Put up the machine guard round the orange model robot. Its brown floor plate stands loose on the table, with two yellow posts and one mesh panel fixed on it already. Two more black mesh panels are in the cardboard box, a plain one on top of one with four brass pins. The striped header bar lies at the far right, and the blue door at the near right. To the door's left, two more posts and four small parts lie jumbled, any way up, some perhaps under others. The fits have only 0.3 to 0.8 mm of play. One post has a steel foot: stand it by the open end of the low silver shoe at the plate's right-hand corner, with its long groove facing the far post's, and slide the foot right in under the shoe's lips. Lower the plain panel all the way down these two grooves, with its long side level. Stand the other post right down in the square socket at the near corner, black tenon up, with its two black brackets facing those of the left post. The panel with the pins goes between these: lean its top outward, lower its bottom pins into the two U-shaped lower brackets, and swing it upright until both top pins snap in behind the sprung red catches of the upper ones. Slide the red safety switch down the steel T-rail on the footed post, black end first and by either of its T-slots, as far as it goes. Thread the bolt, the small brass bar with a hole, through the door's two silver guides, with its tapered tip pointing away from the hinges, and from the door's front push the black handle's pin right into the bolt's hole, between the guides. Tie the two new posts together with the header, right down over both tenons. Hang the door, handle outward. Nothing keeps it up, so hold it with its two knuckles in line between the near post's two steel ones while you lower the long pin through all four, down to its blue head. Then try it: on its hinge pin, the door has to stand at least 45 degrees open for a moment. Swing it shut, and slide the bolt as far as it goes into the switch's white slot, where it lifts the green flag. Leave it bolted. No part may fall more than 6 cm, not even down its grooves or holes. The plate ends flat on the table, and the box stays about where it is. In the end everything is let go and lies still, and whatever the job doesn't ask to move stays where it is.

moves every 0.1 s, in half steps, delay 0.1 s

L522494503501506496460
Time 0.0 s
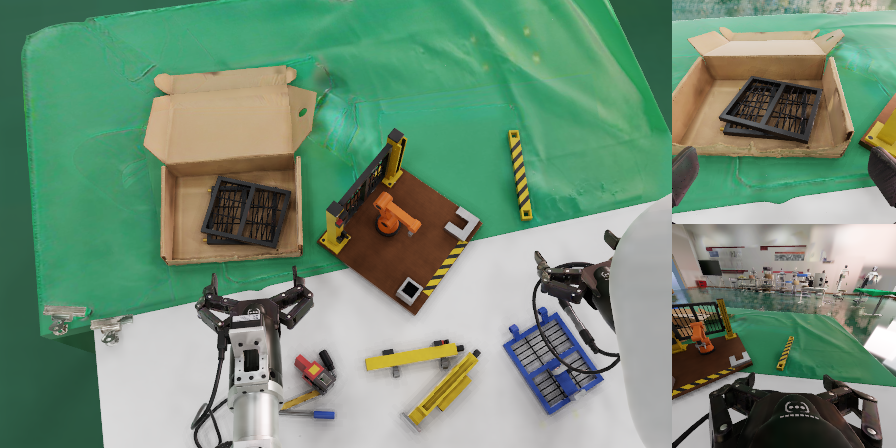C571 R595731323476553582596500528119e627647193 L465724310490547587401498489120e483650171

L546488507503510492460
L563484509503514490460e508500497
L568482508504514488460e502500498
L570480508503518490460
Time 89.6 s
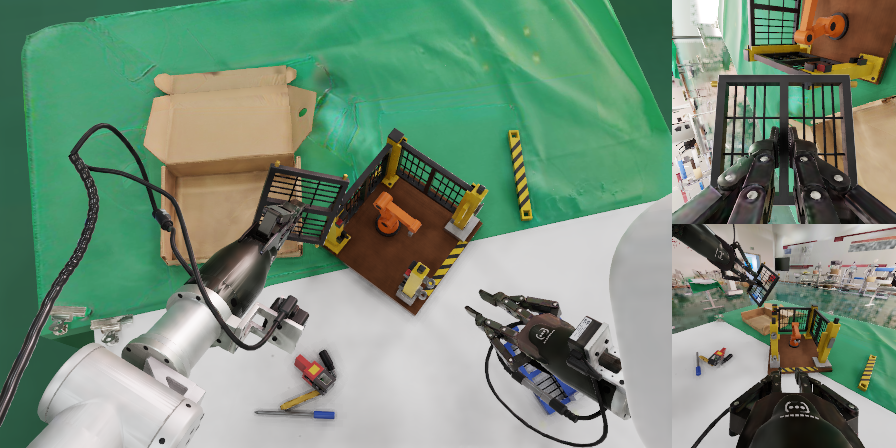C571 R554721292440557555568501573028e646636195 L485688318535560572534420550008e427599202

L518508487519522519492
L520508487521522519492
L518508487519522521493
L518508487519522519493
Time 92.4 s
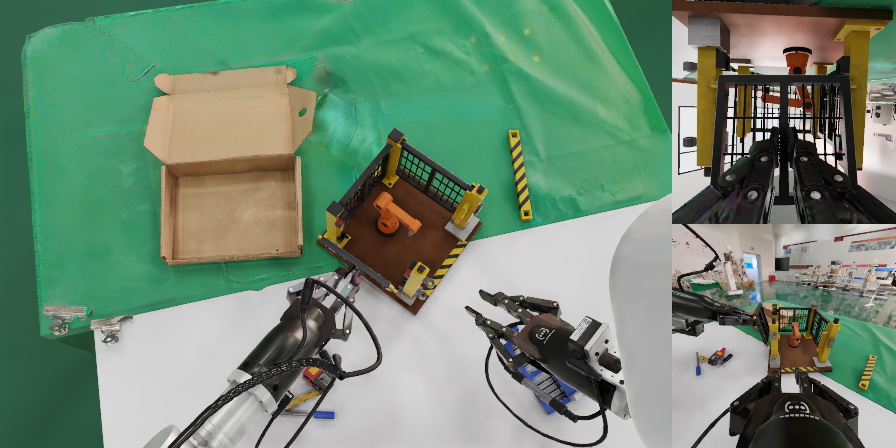C571 R554721292440557555568501573028e646636195 L508714304558528576580497440008e444636194

hold
L502496502
L502496502
L502496502
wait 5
L502500502502504500492
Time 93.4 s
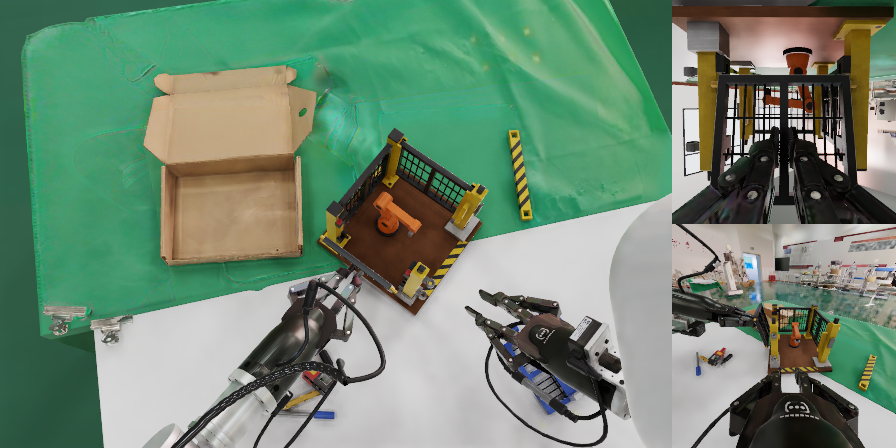C571 R554721292440557555568501573028e646636195 L508714304558528576580498439008e445637195

L502500502504506501492
L501502504504512501492
L506502503504516503492
L501502510504516503492
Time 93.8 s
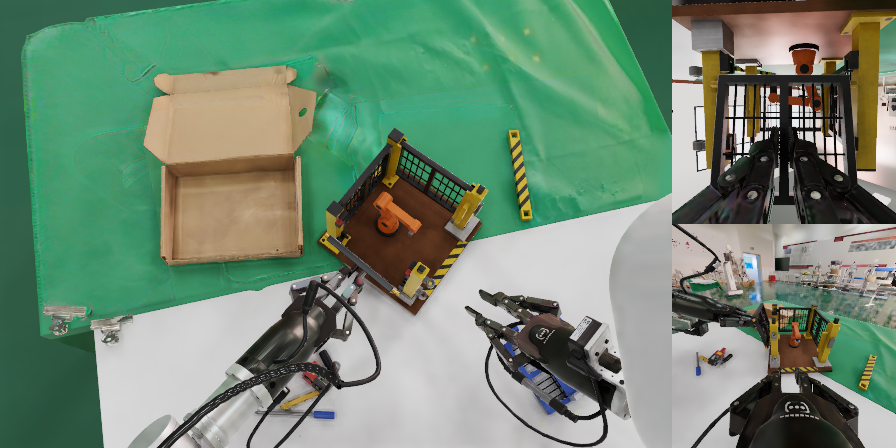C571 R554721292440557555568501573028e646636195 L509714304563526573575500434008e445638198

L503502508504514503492
L500504512502506502492
L501504510500498500492
L505504509498490498492
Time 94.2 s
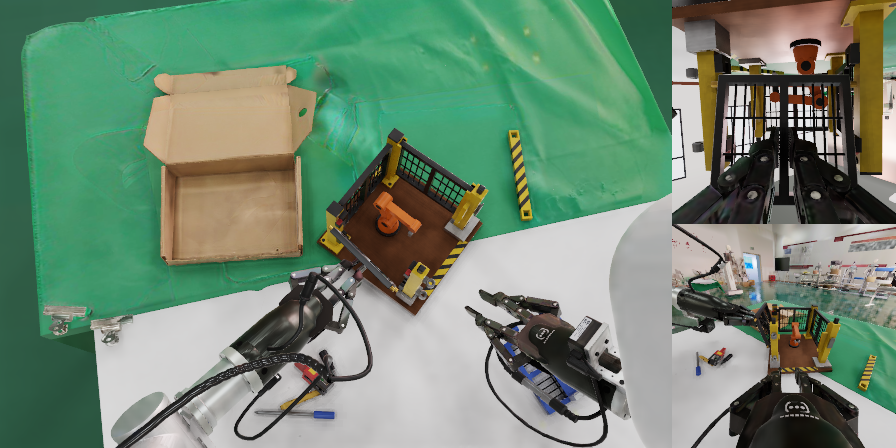C571 R554721292440557555568501573028e646636195 L509714307568526569571503430008e445638203

L507504509497484495492
L507504507496484497492
L507504507496486497492
L505506505498492498492
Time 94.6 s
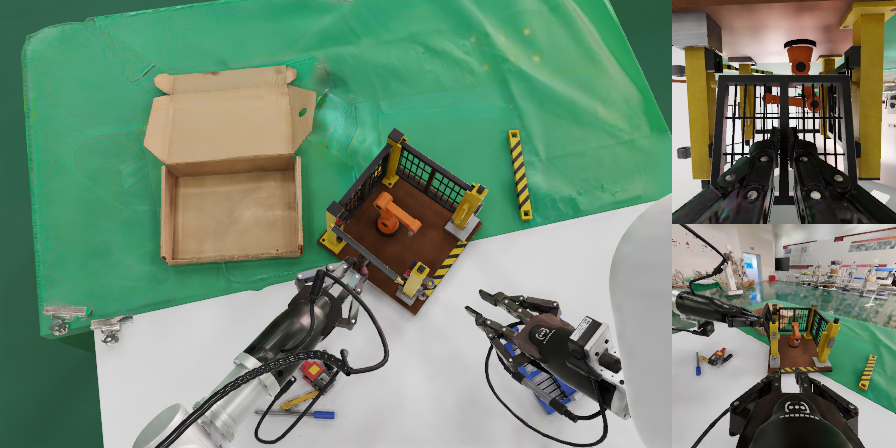C571 R554721292440557555568501573028e646636195 L511715309560526576578500438008e447640199

L504510503
L500512500
L500510500
L500510500
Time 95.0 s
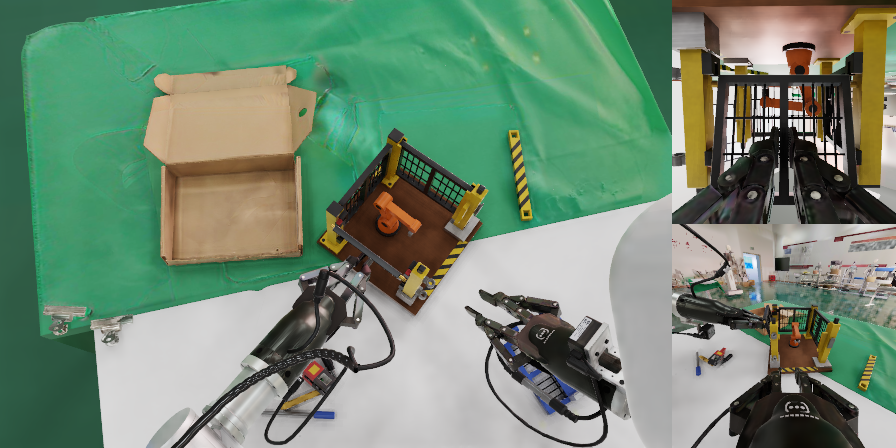C571 R554721292440557555568501573028e646636195 L512716309559526576579499439008e449642199

L500510498
L500510498
L498512498
L500510500
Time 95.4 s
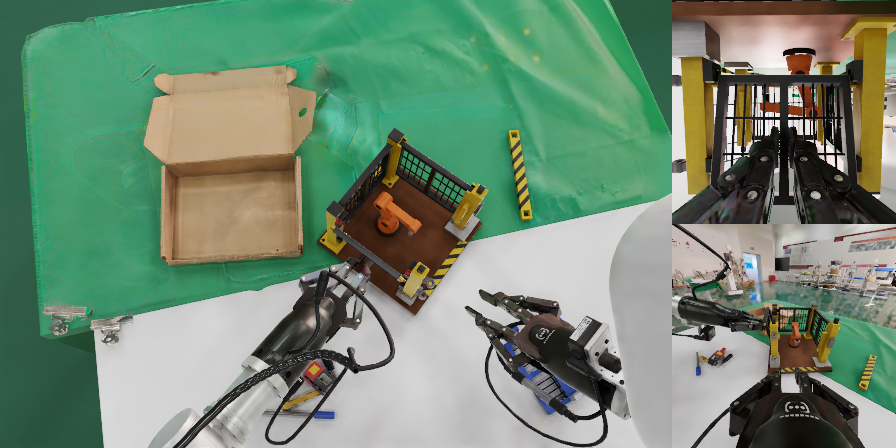C571 R554721292440557555568501573028e646636195 L512718309559526576579499439008e450643199

L500512500
L500512500
L500516500498500502492
L500508502493502505492
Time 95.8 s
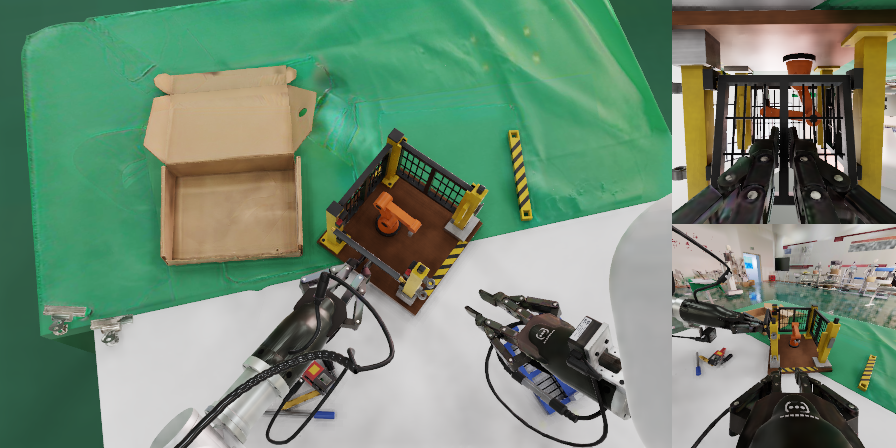C571 R554721292440557555568501573028e646636195 L512720309559526576579499439008e450643200

L502504502491502507492
L504500503491500509492
L503500505489500508492
L504500503489502508492
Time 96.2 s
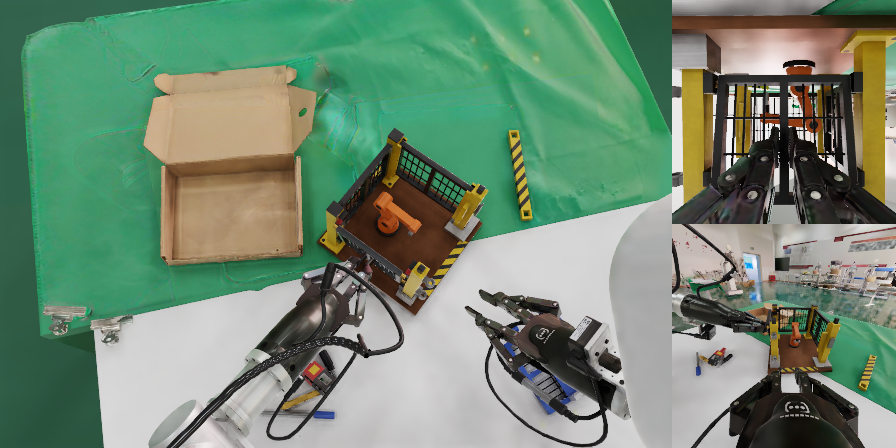C571 R554721292440557555568501573028e646636195 L512720310558533575579499439008e447640200

L502500502491502509493
L502502502493500507493
L502502502493500505493
L502502502493500505492
